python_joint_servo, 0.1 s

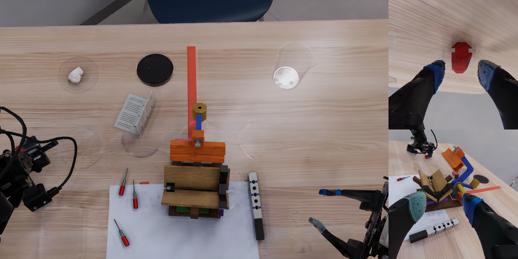R joints 0 62 -44 63 5 27 75, 215 -195 186, 45 89 -5, 89 -44 16, 40. L joints -41 -38 74 35 82 -20 -15, 359 349 21, 43 26 -86, -50 86 0, 36. Camera 125 2 814, 33 -1 -94, -3 -100 0
right.servo_j([-0.004, 1.087, -0.773, 1.105, 0.086, 0.473, 1.314])
right.gripper.move(0.040)
left.servo_j([-0.709, -0.666, 1.295, 0.619, 1.428, -0.352, -0.270])
left.gripper.move(0.036)

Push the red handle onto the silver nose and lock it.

right.gripper.move(0.039)
left.servo_j([-0.720, -0.623, 1.298, 0.535, 1.431, -0.311, -0.282])
